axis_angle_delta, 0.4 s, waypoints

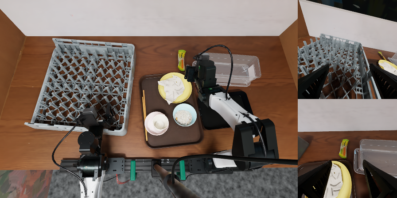R 450 -188 159, 83 3 -56, 2 -100 -3, 68. L 241 252 180, 99 2 -15, 5 -98 21, 91. Camera 10 45 900, 35 -1 -94, -1 -100 1

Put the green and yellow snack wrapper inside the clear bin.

right position: 11.4 2.5 -1.0; rotation: 0.01 0.98 -0.22 14.9; gripper: 6.8
